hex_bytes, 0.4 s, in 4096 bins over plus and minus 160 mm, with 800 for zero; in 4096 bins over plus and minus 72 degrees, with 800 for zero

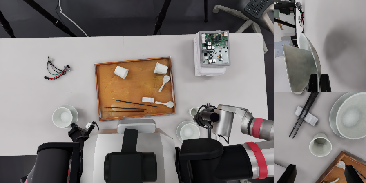R 340 952 -76, 0 100 0, -83 0 -56, 79. L -371 1036 -148, -55 48 69, 30 88 -37, 3. Camera 1106, 0 100 5, 100 0 0

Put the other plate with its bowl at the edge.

8008008008008008001824EE93C5BE7F8708778FFF
